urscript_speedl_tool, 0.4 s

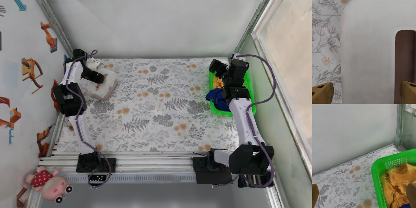R 338 636 573, 14 36 92, 93 26 -25, 93. L -377 865 673, 14 93 33, 93 0 -37, 71. Camera 952, 0 87 49, 100 -1 0

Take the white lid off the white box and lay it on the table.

speedl(in_tool([0.000, 0.000, 0.000, 0.00, 0.00, 0.00]), a=5) # right
rq_move(0) # right
speedl(in_tool([-0.001, -0.002, 0.003, 0.00, 0.00, 0.00]), a=5) # left
rq_move(147) # left
